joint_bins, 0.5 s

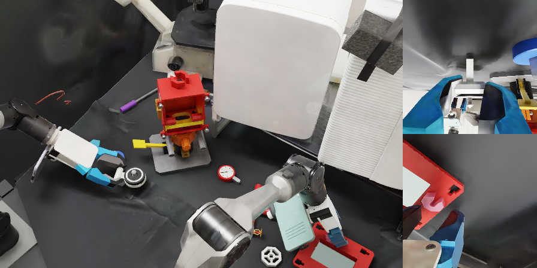R joints -10 114 -89 -16 53 -3, 461 -462 48, 27 -28 -92, 72 69 0, 47. L joints 18 89 -42 -56 63 73, 296 95 48, 29 -72 -62, 92 39 -2, 32. Camera -191 -482 1119, 53 34 -78, 54 -84 0

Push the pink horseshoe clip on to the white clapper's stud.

128 127 129 128 127 129 88 128 128 128 128 128 128 0
